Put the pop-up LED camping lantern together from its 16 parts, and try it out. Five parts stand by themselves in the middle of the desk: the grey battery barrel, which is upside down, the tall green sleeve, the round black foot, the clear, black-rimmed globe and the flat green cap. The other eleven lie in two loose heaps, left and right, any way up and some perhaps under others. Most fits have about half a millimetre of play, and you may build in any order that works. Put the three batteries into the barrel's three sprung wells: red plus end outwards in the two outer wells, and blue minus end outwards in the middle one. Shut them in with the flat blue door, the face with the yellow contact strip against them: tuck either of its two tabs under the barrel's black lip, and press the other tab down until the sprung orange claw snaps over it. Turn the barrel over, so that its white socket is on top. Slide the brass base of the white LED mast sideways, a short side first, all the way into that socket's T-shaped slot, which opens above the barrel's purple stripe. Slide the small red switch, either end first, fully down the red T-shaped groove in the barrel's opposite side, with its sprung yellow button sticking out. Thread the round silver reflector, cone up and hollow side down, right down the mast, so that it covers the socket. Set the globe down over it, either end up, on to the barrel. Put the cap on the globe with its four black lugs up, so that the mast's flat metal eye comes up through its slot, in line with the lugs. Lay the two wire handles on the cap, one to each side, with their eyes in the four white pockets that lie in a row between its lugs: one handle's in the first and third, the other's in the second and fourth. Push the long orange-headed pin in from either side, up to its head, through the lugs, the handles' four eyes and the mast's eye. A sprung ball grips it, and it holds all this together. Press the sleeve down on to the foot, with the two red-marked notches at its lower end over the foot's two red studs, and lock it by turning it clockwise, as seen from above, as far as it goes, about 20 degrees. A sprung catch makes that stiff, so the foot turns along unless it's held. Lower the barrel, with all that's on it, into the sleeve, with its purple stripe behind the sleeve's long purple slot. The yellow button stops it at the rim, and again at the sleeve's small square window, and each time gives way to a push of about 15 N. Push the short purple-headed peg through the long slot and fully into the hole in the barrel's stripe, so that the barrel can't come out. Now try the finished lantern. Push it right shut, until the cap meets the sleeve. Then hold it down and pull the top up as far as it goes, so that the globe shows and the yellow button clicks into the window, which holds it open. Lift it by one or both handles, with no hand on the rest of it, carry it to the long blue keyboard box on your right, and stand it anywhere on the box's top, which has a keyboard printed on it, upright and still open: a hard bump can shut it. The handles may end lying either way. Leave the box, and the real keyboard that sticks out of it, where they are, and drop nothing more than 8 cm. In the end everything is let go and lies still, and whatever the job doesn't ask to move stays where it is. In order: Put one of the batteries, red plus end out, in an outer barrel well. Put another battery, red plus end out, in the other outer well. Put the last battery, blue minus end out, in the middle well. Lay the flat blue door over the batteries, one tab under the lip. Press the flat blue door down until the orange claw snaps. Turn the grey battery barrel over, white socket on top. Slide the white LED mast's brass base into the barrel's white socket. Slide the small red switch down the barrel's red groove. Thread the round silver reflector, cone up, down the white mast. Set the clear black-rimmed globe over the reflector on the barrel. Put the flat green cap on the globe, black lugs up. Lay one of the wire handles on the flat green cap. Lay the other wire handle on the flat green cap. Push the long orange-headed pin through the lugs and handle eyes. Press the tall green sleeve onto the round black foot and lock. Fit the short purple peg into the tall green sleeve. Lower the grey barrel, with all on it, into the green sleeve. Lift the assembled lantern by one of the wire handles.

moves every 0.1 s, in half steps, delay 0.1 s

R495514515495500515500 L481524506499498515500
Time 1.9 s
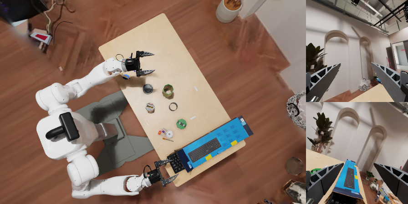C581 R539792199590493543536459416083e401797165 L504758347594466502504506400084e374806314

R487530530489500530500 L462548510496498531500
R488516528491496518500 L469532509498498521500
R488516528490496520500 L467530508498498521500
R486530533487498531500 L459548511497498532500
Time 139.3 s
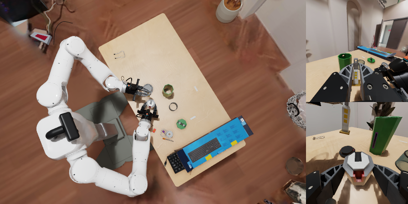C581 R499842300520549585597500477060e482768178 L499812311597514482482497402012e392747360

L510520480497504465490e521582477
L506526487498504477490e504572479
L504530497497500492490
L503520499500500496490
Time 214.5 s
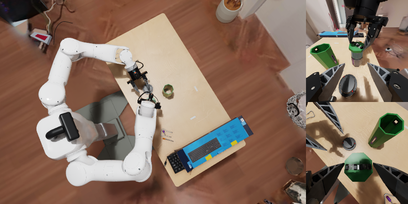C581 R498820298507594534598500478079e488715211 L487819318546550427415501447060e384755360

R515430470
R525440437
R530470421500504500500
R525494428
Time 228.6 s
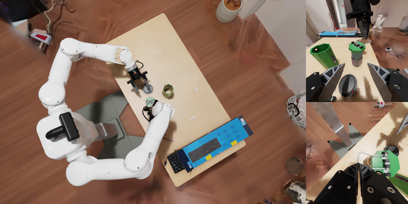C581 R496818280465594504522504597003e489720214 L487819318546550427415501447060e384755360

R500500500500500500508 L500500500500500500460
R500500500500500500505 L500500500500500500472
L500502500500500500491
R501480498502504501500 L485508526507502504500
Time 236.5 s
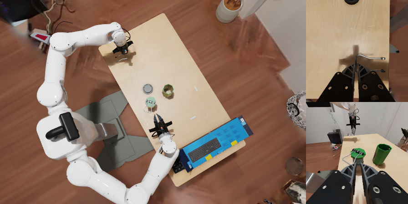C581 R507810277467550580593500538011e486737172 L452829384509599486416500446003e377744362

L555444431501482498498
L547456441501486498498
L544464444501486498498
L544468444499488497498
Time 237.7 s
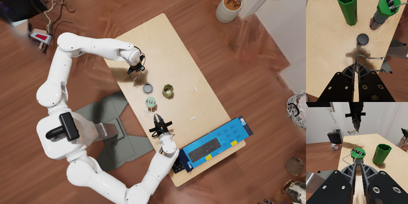C581 R507810277467550580593500538011e486737172 L479811348515599491439502421003e392739360

L542480452504488500498
L543480454506484501498
L542482452506484501498e562422457
L542490452507482499498
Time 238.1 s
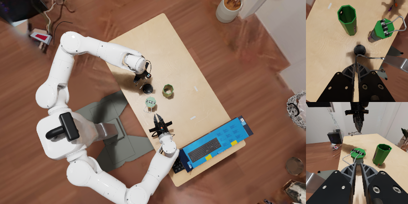C581 R507810277467550580593500538011e486737172 L487808335516598492449501414003e403723355

L544498448505478498498
L539502448503480499498
L537506454503480499498
L531510460503478499498e545482460
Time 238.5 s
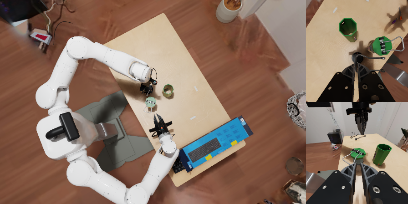C581 R507810277467550580593500538011e486737172 L496808325517598497463504407003e414716347

L526514462500482500498e542476456
L520508479504488500498
L515510487503492499498
L510516489
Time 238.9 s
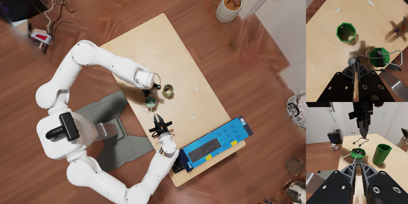C581 R507810277467550580593500538011e486737172 L500810319518598500474504404003e421714341

L505518494500496500498e520482470
L504518493e520474465
L504508500504498500498
L505510498502496501498
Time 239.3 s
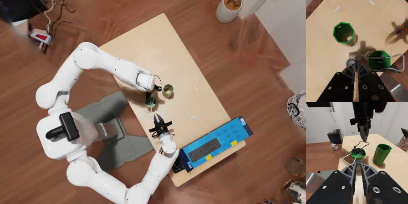C581 R507810277467550580593500538011e486737172 L502814317518598500477504403003e425712336

L504512496
L503512495e513490479
L502506496e509486482
L501498503
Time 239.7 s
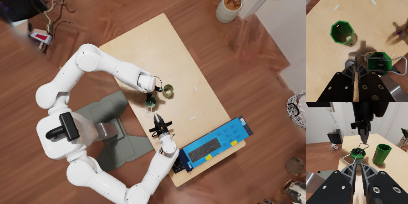C581 R507810277467550580593500538011e486737172 L502816316517598500478504402003e427711333

L501496503
hold
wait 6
L500502500498498499498
hold
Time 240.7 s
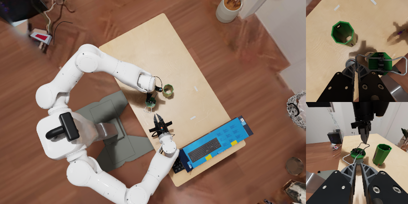C581 R507810277467550580593500538011e486737172 L502816316518598501478505402003e427710332

L500506500
L500508500e504490487
L500506500e504490487
L501500503
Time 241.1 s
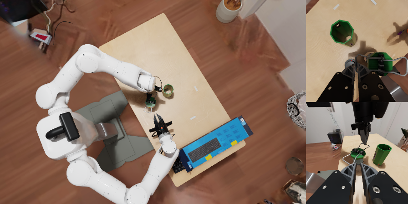C581 R507810277467550580593500538011e486737172 L502817316518598500479504402003e427710332

L502500501
L501502498
L501504498
L500504500
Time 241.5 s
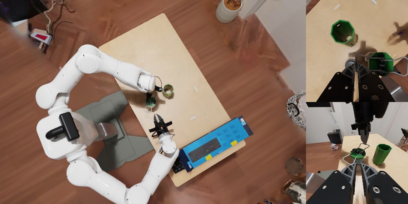C581 R507810277467550580593500538011e486737172 L502817316518598500479504402003e428709331

L500504500e505488485
L500506500e507486481
hold
L501504503
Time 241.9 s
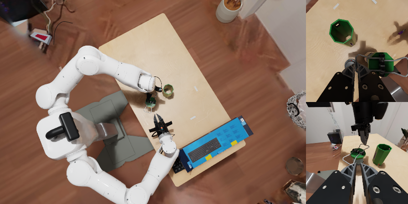C581 R507810277467550580593500538011e486737172 L502818316518598500479504402003e428708329

L500504500
L501506498
L499506497
L498504499e502494492
Le502494492
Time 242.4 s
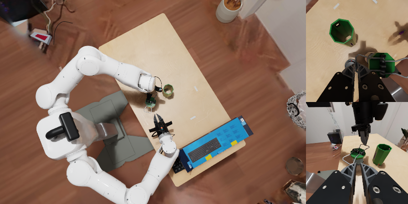C581 R507810277467550580593500538011e486737172 L502818316518598500479504402003e429708328

hold
hold
hold
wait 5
R500500500500500500514 L501500498501500498540
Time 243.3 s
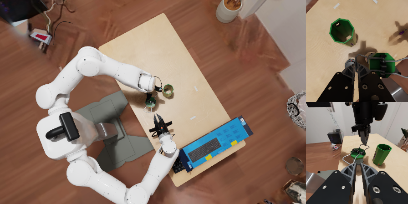C581 R507810277467550580593500538011e486737172 L502818316518598500479504402003e429708328

R500500500500500500514 L501500498501500498540
R500500500500500500509 L502498501500500500540
L504496502500500500525
R506512483493490492500 L500470500497500496512
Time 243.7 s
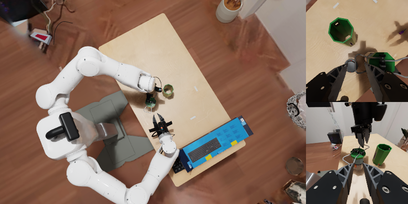C581 R507810277467550580593500538024e486737172 L502819316518598500479504402048e428707328

R513524466486478484500 L493444496495502493500
R520526461481474479500 L482452491486504484500e448460532
R520526461481474479500 L472476484477506475500e435478555
R520526461484474479500 L456498485472506475500
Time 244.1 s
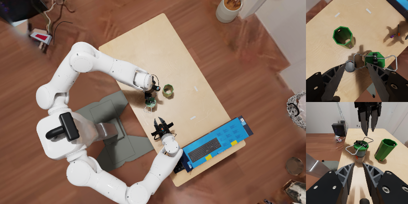C581 R510815270462561569586495551024e487735175 L501811314527596493477499403055e422702332

R520528461484474479500 L457500483471506477500
R518526460481476479500 L457500483471508477500
R517526462481476479500 L459500484472508475500
R517526462483474480500e504502513 L460504487473508473500
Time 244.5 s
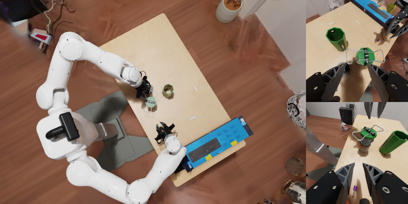C581 R513820261461575554574490567024e488734178 L493811311543586473469485406056e408704345

R518526460483474480500e505504512 L462506486473510473500
R519526462483474480500 L463512488475510474500
R517526462483474480500 L466516492475510474500e445560544
R517526462483474480500 L467518495478512473500e452564538
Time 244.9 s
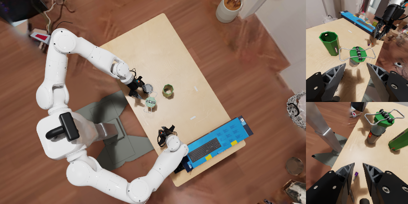C581 R517826253464586537558489581024e489733180 L487811308556569454457477413056e396712354

R518526460483474480500 L472520497479510471500
R516526463483474480500 L479522501480512472500
R517524462481474479500 L482526504484514474500
R515524461481472479500 L490528511487516471500
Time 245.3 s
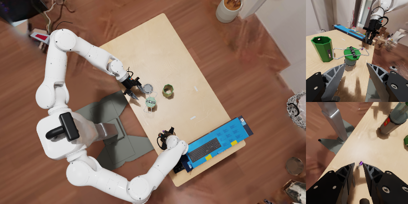C581 R521831244473594520541493591024e489732182 L482814306563548439443476421056e390723359

R514524462483472480500e500504500 L498526513490518470500
R509540473487480487500e504518502 L510530516494520472500
R502552483493488492500 L519528516496522473500
R498538490496494496500 L514522512499514484500
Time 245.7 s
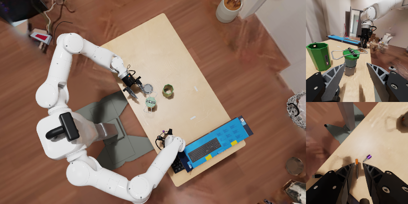C581 R524836238482598506526498597024e490732183 L482817308563531429430483431056e394733360

R497514496 L518520513499512484500
L522514513499516479500
L521520515499512484500
L518516504500508491500e508544493
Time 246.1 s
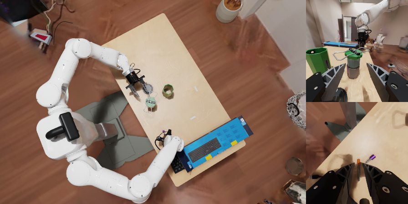C581 R524841236484599504524500597024e490734184 L486820311557521421420494441056e401743357

L516512495501504494500e503536495
L515506492
L511508492500502496500
L513508493
